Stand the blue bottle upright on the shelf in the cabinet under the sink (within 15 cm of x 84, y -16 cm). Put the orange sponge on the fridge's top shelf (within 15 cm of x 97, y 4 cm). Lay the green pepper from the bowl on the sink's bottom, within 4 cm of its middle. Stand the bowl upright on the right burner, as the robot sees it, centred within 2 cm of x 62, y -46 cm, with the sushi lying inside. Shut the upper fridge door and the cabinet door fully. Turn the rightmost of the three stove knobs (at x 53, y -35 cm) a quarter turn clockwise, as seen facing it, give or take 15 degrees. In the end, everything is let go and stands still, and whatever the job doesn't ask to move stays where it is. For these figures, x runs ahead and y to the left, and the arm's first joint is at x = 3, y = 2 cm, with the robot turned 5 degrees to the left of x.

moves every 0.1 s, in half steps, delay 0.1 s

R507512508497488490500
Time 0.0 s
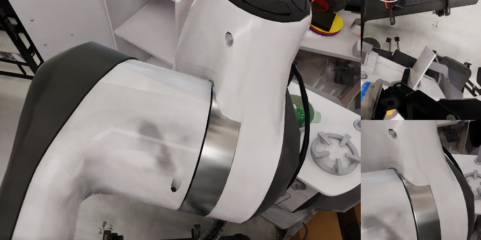C559 R495616300479598507402479506088e487556178

R515526517492474481500
R522538524489464471500
R525542532487458467500
R529540541489456466500
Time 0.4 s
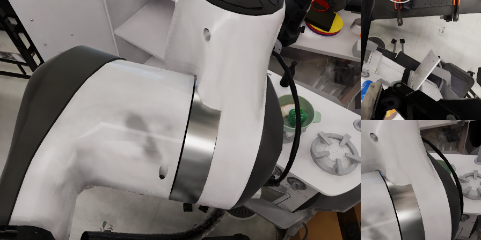C559 R497620301486599502401486497088e487556181

R531536545489454466500
R533532546489454466500
R531532545489454466500
R531530545489454466500
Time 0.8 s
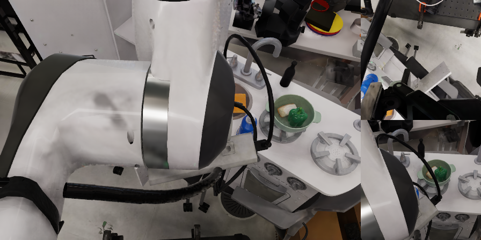C559 R500627305503600494403502476088e486554189

R531532545489454466500
R531530545489454466500
R530530543489454466500
R530532543487454467500
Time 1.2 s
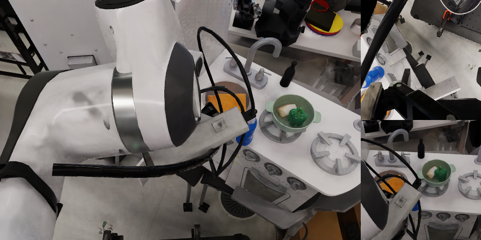C559 R504633309521597490412515455088e485553196

R529534541487452467500
R529536541487452467500
R529538538487452467500
R527540536490454467500
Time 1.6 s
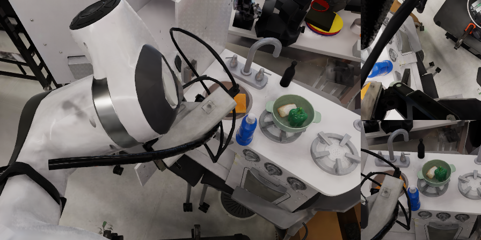C559 R508638315539592491428524435088e484553203

R526540535490454467500
R524538534489454469500
R524538534487452467500
R524538534487452467500
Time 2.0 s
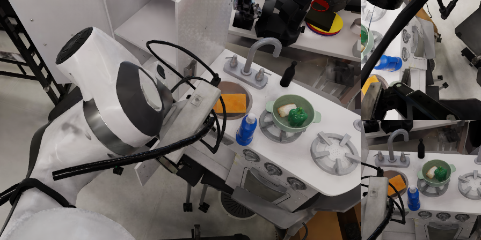C559 R512645319555583496448530420088e483553207

R524538534487454467500
R523538533489454469500
R521538534488454470500
R521538534488454470500
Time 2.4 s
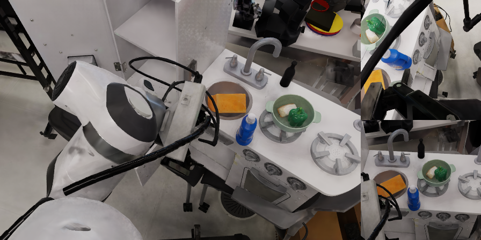C559 R516651324568573505473531409088e483554212

R521538534486454469500
R521538534486454469500
R521540534486454469500
R521540534486454469500
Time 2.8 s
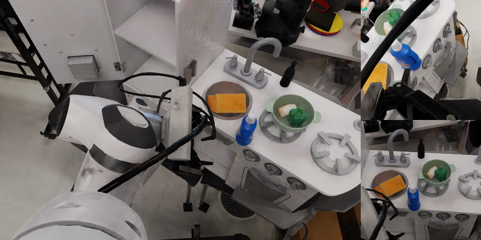C559 R520657329577561516499527404088e482554216

R524540534488454470500
R525542532489456471500
R525542532489456471500
R527544534491458473500
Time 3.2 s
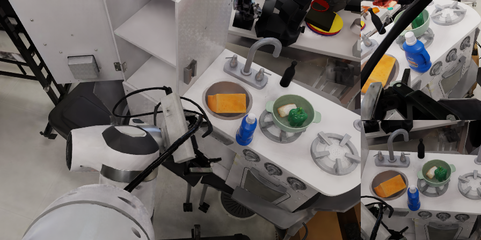C559 R523663333581549531525518405088e482555221

R527544534491458473500
R530548536491460475500
R530548536490464477500
R525538527494474485500
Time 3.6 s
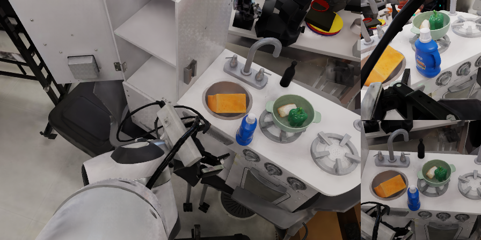C559 R527669338580539546547506412088e483557227

R524532524496484492500
R523526526500490497500
R524520528501492498500
R525518530
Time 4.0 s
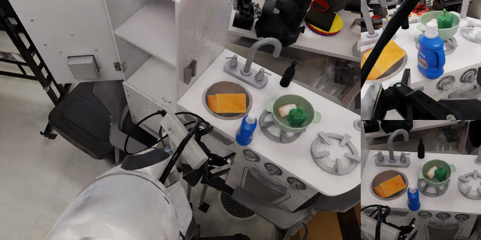C559 R530674340578535552555500417088e484559232

R524516528
R520516526502496501500
R518514526
R517514524
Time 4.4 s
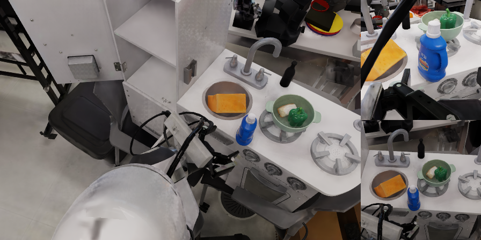C559 R532676342578534553556499417088e484560235

R519514525
R516510522
R511506519
R508504516
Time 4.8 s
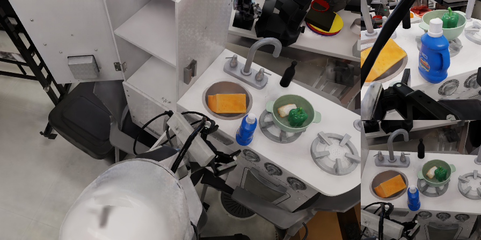C559 R534677344578534553557498418088e485561237

R506502515
R506500512
R506500512
R505500509
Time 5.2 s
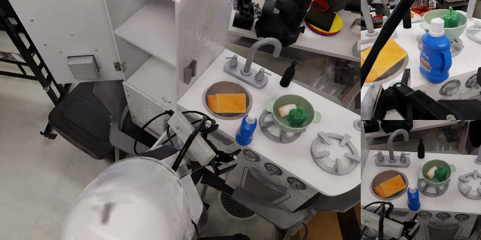C559 R534678345577534553557499418088e485562238

R505500506
R502502504
hold
hold
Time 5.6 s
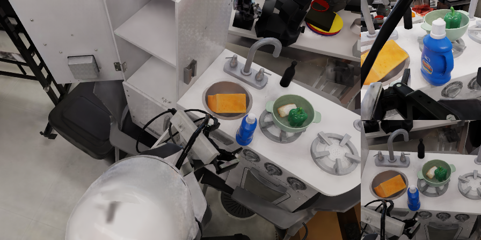C559 R535678346577534554557500418088e485562238

hold
hold
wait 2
R519508515
R542516530
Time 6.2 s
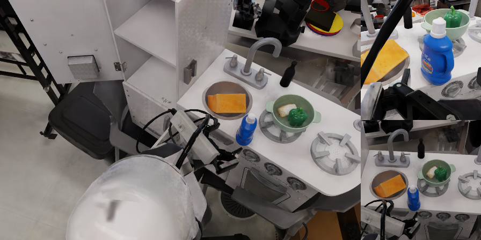C559 R535678346577534554557500418088e485562239

R559526541
R565530543
R558532540
R535524530
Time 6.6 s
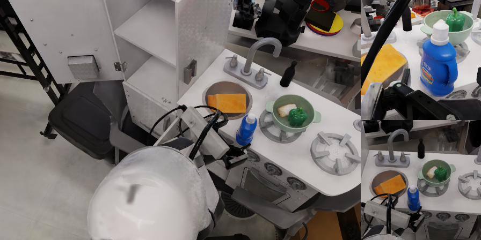C559 R543680350577534554558500418088e487565243

R525520527
R520514523
R520512520
R521510519
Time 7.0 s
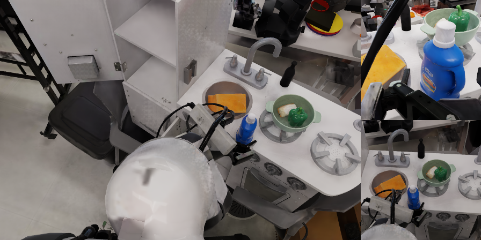C559 R547683354577534554557500418088e489568247

R521510516
R519510515
R517510514
R515508514
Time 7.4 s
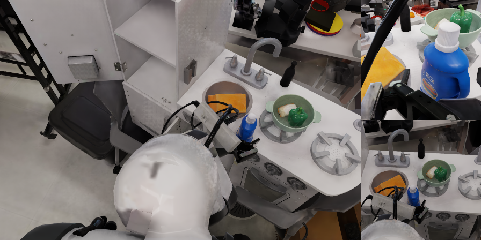C559 R550684356577534554557500418088e490569249

R511506511
R507504508
R504502505
hold
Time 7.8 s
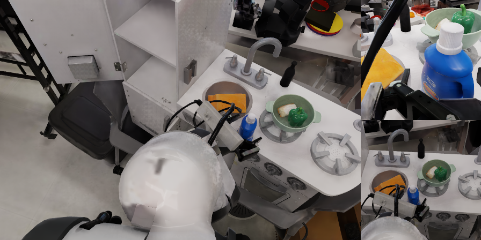C559 R551685357577534554557500418088e490570251

hold
hold
R502500501500498500460
R502502501500498500460
R501502498500498500460
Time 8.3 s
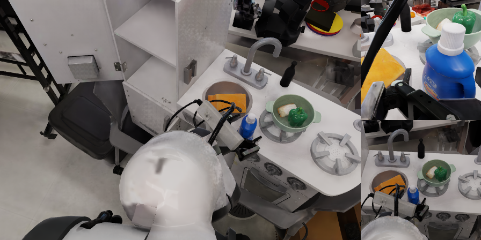C559 R551685357577534554558500418080e490570251

R501500498500500500460
R500500500500500500460
R498500499500500500460
R498500499500500500460
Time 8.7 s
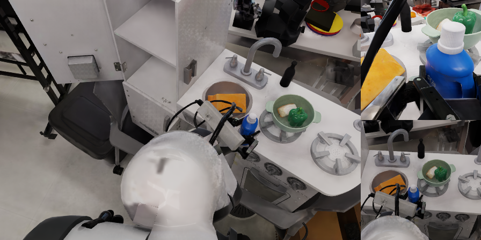C559 R551685357576534555558500419051e491570251

R498500499500500500460
R498500499500500500460
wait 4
R491482495
R483462489
R455462480500496500490
R428462469
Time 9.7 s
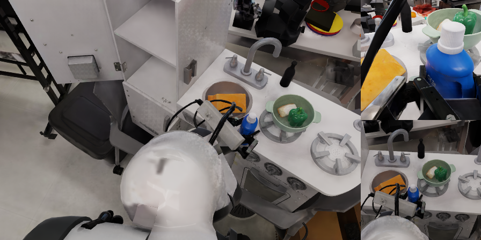C559 R551684358576534555558501419051e490570250

R408470459498494499490
R400476450497494498490
R401476445498494496490
R405476444499496494490
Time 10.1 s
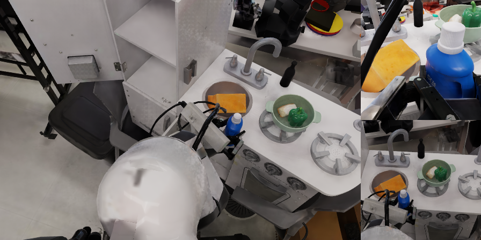C559 R540683356573536558562502422051e488567247

R436476452
R439490455501500496490
R439504458501498496490
R448508462
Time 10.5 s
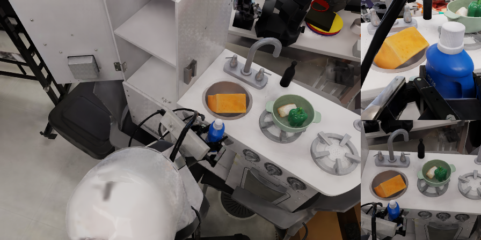C559 R526684351570536561566501425051e484565243

R459530471502500494490
R473550479502500494490
R483564486502500494490
R488580496504498495490
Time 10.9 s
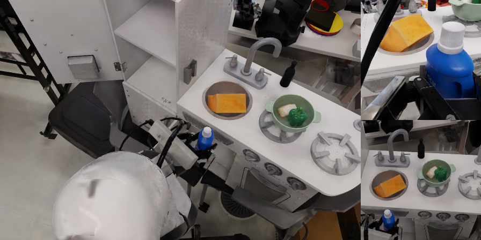C559 R520689348569537563567500426051e482566245

R491588505504496495490
R492592514504494495490
R494566518504496495490
R491566521504496495490
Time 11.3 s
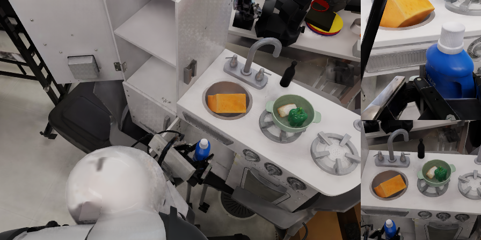C559 R519702346567537564569500427051e481572253

R490570523504496495490
R489580524506494495490
R492562519506496495490
R492568519505496494490
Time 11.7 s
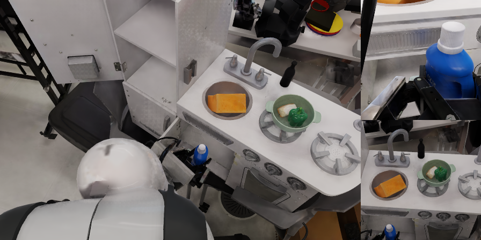C559 R518713347566537565570500429051e480579261

R490574520504496495490
R488582521504494495490
R490562520505496496490
R491568521505496496490
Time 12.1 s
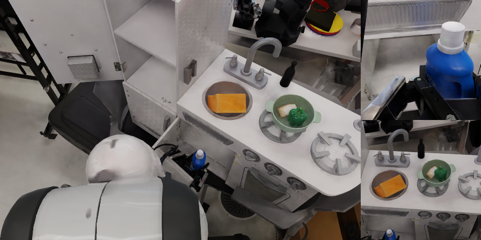C559 R517723348565537566571500430051e479586267

R491572521505494496490
R490582523506494495490
R491564518505496494490
R495568526505496494490
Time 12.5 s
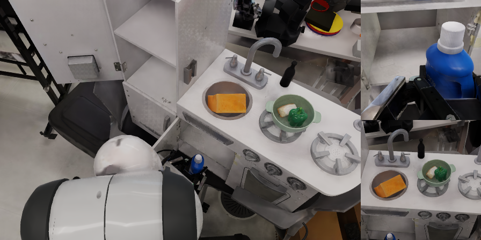C559 R516736349563537568573500432051e478597273

R499572534505494496490
R500560536505494496490
R521544554505496496490
R540526569505498496490
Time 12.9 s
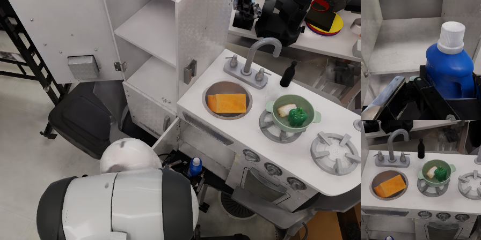C559 R515746352562537570575500434051e478606277

R544512567505500496490
R552504573
R555502576
R549502574
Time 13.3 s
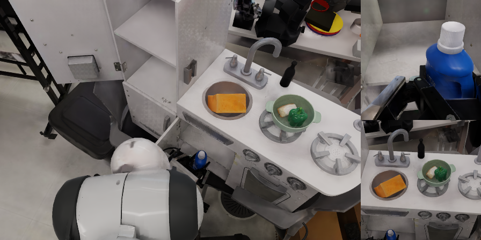C559 R521748361562535571575502434051e481612280

R553500579
R551502578
R548504575
R543506569
